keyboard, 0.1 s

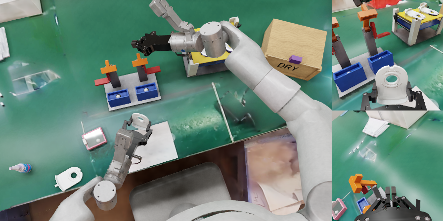R -96 856 422, -89 43 18, 34 34 88, 3. L -85 944 184, 31 38 87, 95 -3 -32, 54. Camera 1036, 0 97 23, 100 0 0

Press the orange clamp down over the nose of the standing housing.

R> x1 L> d2 r2 w13 k1 q4 x41
